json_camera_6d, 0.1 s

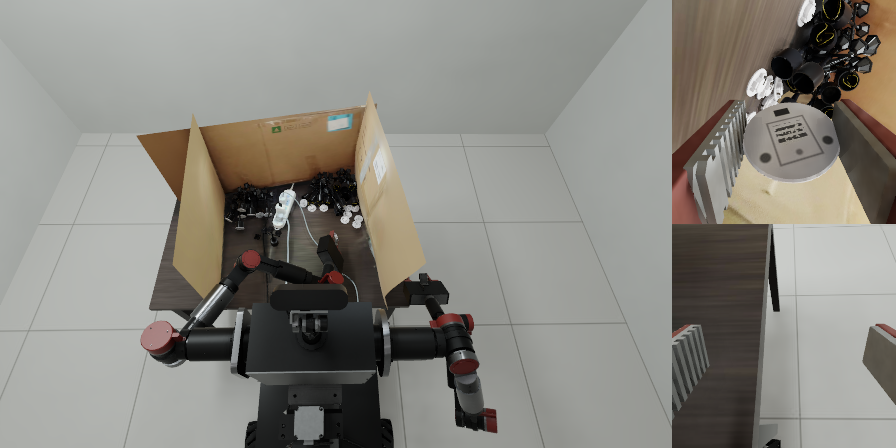R 316 206 1332, -6 -36 93, 100 0 6, 70. L -7 55 1396, 11 -61 79, -39 -75 -53, 37. Camera 1324, 2 -49 -87
{"right": {"position": [0.316, 0.206, 1.332], "rotation": [0.022, -0.933, -0.360, 0.998, -0.001, 0.063], "gripper": 0.070}, "left": {"position": [-0.007, 0.055, 1.396], "rotation": [-0.914, 0.248, 0.320, -0.389, -0.753, -0.530], "gripper": 0.037}}

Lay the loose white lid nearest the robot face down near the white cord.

{"right": {"position": [0.316, 0.206, 1.332], "rotation": [0.022, -0.933, -0.360, 0.998, -0.001, 0.063], "gripper": 0.070}, "left": {"position": [-0.025, 0.063, 1.397], "rotation": [-0.778, 0.492, 0.390, -0.627, -0.645, -0.438], "gripper": 0.033}}
